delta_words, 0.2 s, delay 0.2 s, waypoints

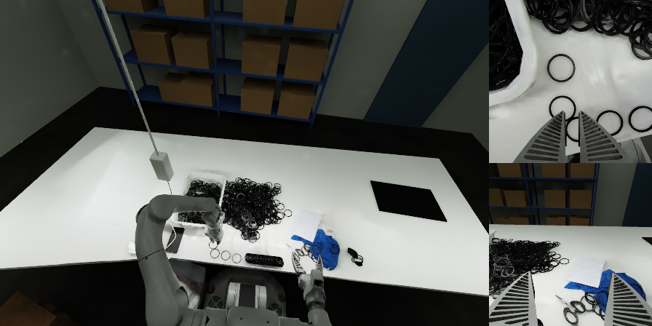R 338 1052 373, 11 37 92, 99 -1 -12, 119. L -128 1224 509, -1 100 0, 93 1 -37, 21. Camera 1280, 2 73 69, 100 -3 0

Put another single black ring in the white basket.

L right 4 down 26 near 4 ccw 1 tipright 1 open 1
